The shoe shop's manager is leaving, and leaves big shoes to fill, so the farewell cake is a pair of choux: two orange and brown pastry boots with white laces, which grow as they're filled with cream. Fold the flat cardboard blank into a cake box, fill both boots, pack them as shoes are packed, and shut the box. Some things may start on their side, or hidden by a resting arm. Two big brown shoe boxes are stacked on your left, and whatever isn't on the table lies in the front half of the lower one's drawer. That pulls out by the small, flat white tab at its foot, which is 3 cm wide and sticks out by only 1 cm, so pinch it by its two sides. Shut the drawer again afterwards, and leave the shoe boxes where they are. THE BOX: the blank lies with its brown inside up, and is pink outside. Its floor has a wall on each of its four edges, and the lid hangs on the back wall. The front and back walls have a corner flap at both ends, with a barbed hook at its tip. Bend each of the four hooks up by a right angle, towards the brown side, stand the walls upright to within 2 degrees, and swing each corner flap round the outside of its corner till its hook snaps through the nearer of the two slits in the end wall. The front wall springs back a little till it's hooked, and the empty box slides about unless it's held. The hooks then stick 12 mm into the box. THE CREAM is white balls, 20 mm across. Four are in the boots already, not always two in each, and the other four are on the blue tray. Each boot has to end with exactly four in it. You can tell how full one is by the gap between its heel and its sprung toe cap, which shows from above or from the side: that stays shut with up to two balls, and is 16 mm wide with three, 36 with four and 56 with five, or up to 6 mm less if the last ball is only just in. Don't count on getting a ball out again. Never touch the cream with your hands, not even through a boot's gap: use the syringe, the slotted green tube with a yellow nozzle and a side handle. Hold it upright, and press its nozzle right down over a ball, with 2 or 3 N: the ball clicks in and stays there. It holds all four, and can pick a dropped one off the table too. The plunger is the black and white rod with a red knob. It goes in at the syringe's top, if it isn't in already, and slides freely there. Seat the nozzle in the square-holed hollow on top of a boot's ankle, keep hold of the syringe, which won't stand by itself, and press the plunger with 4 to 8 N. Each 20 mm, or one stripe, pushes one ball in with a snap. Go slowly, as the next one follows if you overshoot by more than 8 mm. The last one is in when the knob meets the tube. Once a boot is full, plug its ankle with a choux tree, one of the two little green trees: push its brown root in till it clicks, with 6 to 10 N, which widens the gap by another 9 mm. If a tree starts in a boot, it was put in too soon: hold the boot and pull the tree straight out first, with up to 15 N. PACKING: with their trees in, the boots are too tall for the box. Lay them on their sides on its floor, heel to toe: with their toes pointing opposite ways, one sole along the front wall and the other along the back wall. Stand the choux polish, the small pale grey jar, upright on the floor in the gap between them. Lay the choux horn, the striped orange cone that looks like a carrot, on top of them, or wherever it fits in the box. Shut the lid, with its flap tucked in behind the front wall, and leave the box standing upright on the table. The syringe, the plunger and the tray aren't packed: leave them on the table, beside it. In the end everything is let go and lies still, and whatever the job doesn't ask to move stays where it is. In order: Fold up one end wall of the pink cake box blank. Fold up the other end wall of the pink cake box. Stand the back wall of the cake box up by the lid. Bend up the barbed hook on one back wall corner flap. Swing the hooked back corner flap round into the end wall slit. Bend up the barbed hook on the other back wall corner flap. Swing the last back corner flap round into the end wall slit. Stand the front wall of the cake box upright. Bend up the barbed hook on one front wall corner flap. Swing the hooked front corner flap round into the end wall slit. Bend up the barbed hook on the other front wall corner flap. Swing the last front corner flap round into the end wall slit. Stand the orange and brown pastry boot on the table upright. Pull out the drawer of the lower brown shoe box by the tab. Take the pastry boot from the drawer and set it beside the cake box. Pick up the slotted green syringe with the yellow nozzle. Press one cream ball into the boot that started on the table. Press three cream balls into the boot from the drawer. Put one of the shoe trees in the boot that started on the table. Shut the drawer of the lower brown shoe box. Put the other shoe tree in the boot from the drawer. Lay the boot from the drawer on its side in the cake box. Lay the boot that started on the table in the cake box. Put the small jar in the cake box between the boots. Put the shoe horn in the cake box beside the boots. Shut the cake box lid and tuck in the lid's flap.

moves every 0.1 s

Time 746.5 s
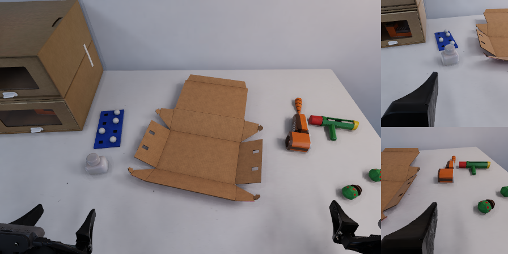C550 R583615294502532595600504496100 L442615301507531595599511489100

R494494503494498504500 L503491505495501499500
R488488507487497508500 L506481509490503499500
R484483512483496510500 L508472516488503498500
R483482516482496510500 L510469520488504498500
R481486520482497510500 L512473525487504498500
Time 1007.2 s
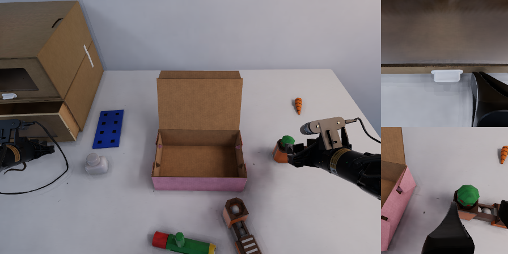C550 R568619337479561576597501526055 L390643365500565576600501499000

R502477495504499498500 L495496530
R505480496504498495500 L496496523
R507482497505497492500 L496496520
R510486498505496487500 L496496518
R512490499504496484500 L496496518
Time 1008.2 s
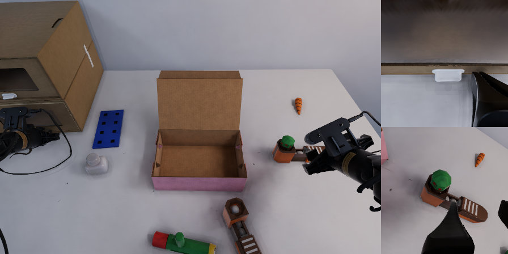C550 R579617334498564577586462534055 L390643375500566575600500499000

R515502497496493478500 L497495504
R515503497494493478500 L498495504
R515504497493493479500 L498495504
R514503499493493480500 L497495504
R513501501493493481500 L497495504
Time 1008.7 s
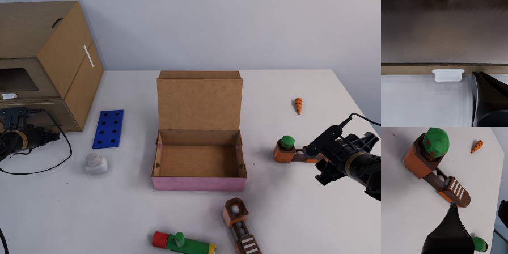C550 R587619331514570570566441546055 L390643375500566575600500499000

R513501502492492481500 L498495504
R513501502491492482500 L497495504
R513502502490492482500 L497495504
R514502502490493483500 L497495504
R514502501489493484500 L497495504
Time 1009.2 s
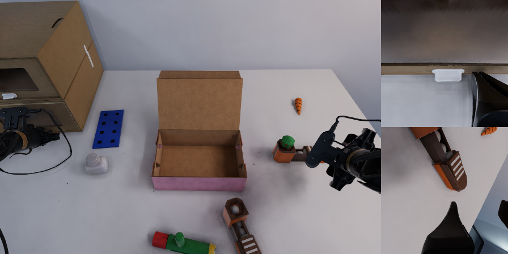C550 R593621331528575560543435562055 L390643375500566575600500499000

R514502501487493484500 L498495504
R514502502486493485500 L498495504
R515503501486493485500 L498496504
R515503501485493486500 L498495504
R515503501484493487500 L498495504
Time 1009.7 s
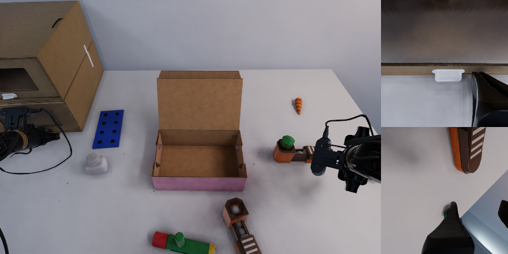C550 R600624330541579545522444580055 L390643375500566575600501500000

R516503501483493489500 L498496503
R516503501483493489500 L498496503
R516504501482493491500 L498495503
R515504501482494492500 L498496503
R515504501481494493500 L498496503
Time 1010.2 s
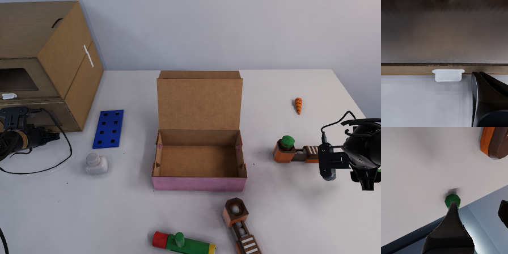C550 R607626329551582526507466594055 L390643375500566575600501500000

R515504501481493493500 L498496503
R510502502488495497500 L498496503
R509502502489496499500 L498495503
R508502502489496500500 L498496503
R508502502489496500500 L498496503
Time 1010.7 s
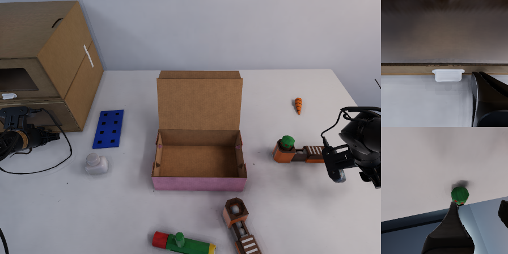C550 R612628328555583511499487599055 L390643375500566575600501500000

R505501503493497500500 L499496503
R504501503494498501500 L499496503
R505501504493498501500 L499496503
R506501503492497501500 L499496503
R507501503491497500500 L499496503
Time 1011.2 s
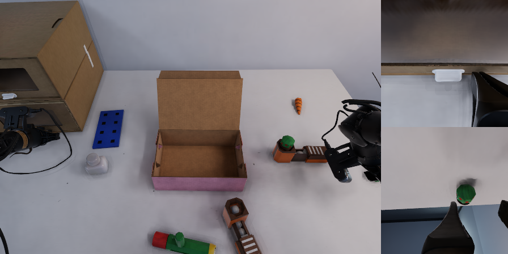C550 R615629328557582501496501600055 L390643375500566575600501500000

R505501503494497501500 L499496503
R502500504498498501500 L499496503
R500499504 L499496503
R499498505 L499496503
R499498505 L499497502
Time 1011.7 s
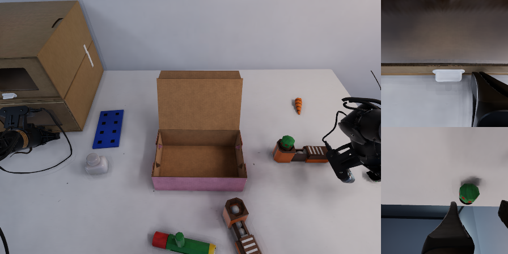C550 R616629328557582498495506600055 L389643376499566575600501500000

R499499505 L499497502
R499499505 L499497502
R499498505 L499497502
R499498505 L499497501
R499498505 L499497501
R499499505 L499497501
R499498505 L499497501
R499499505 L499497501
R499499505 L499497501
R506509505 L500490489
R511517504 L501485479
R511517504502498502500 L502485478
R510516504502497501500 L503489475
R509514504502498501500 L504493476
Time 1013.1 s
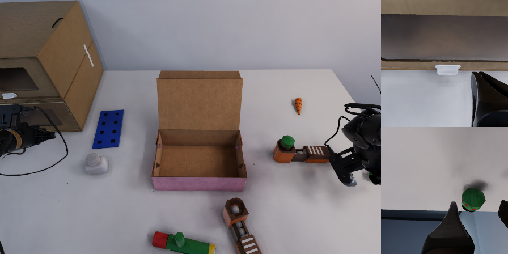C550 R620635328556583498494506600055 L389637371498565576600502501000

R508514504 L504494476
R507512503 L504495479
R506510503 L504497481
R504507503 L505499485
R504507503 L504502488
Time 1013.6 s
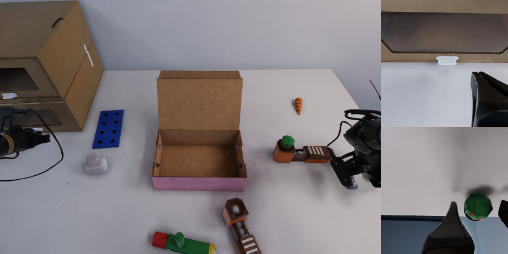C550 R622638328556583498494506600055 L390634367498565576600503501000

R504507503 L504503491
R504508504 L504504492
R505509504 L504503492
R503507503 L504503492
R502504503 L504504492
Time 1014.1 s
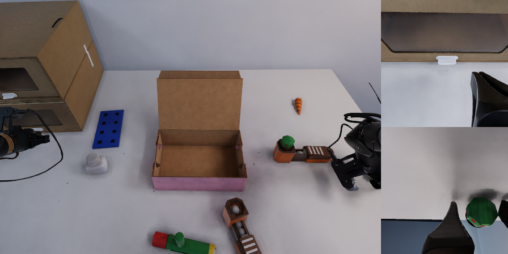C550 R624641328556583498494506600055 L390633366498565576600503501000

R500502503 L504504492
R500502503 L504504492
R500502503 L504504492
R500502503 L504504492
R500502503 L503503493
R500501503 L503503493
R500501502 L503503493
L503503493
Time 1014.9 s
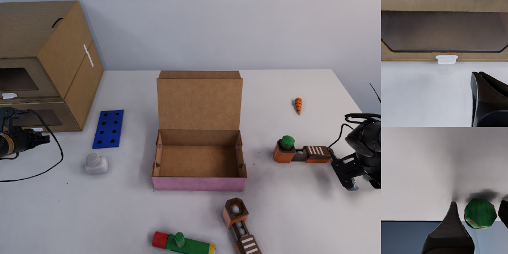C550 R624641329556583499494505600055 L390634366498565576600503500000

L503503493
L503503493
L503503493
L503503493
L503503493
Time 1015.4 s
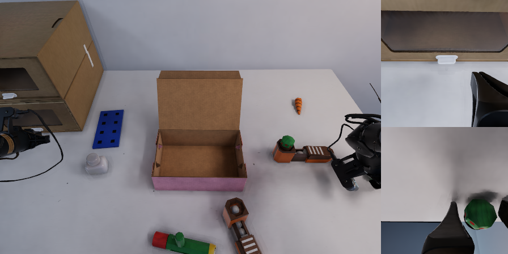C550 R624641329555583500493505600055 L390634366498565576600503500000

R499500500500499500465 L503503493
R500500500500499500465 L503503494
R498487499501500500480 L503502495
R497473499501500501489 L503502495
R488470494505503504489 L503502495
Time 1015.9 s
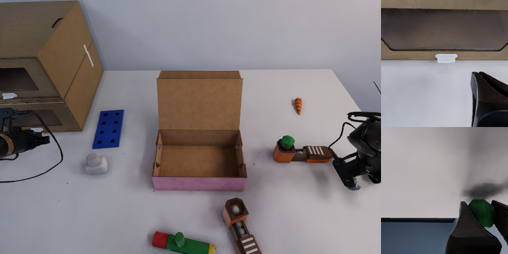C550 R624638328555584501492504600031 L390634366498565576600502500000

R479473490509506507489 L503502495
R471479487513509511490 L503502495
R466485484513510512490 L502502495
R463487484515511514490 L502502495
R462488486516510515490 L502502495
